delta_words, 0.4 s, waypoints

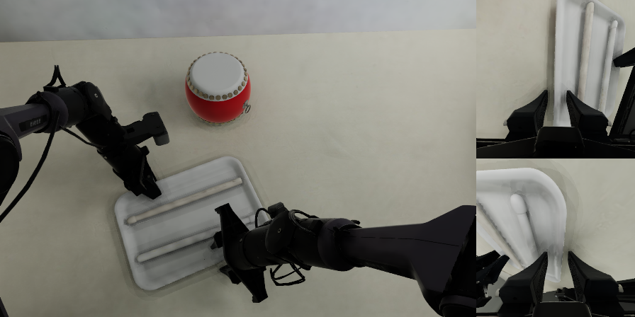R -26 682 164, -46 88 12, 39 32 -87, 36. L -170 685 304, 39 88 -25, 37 -41 -83, 35. Camera 706, 0 88 47, 100 0 0

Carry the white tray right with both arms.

R down 3 tipaway 0 open 1 L away 1 tipaway 0 open 1
